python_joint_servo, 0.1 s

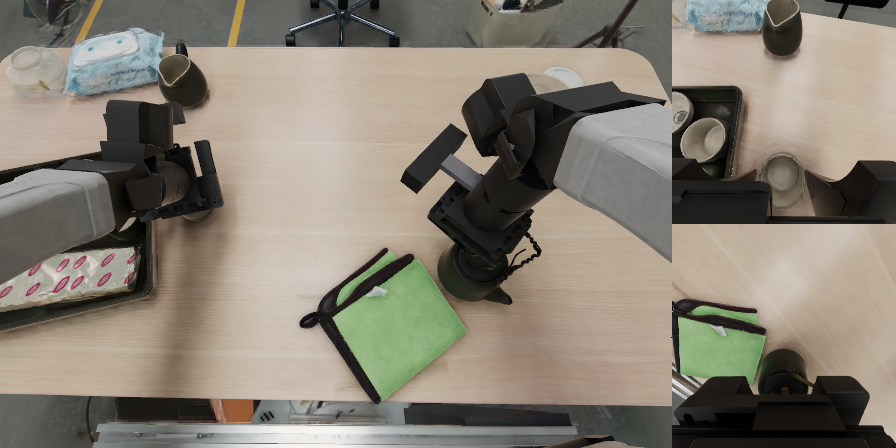R joints 10 95 70 -62 -3 -35, 267 -224 80, 5 6 -100, 71 -71 0, 29. L joints -8 104 61 -12 -11 -15, 407 215 22, 59 11 -80, 18 -98 -1, 73. Camera 105 -14 548, 43 -1 -90, -5 -100 -1
right.servo_j([0.169, 1.652, 1.218, -1.078, -0.047, -0.617])
right.gripper.move(0.029)
left.servo_j([-0.146, 1.808, 1.060, -0.208, -0.199, -0.256])
left.gripper.move(0.073)

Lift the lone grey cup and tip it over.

right.servo_j([0.165, 1.653, 1.208, -1.059, -0.057, -0.618])
left.servo_j([-0.144, 1.810, 1.072, -0.206, -0.190, -0.250])
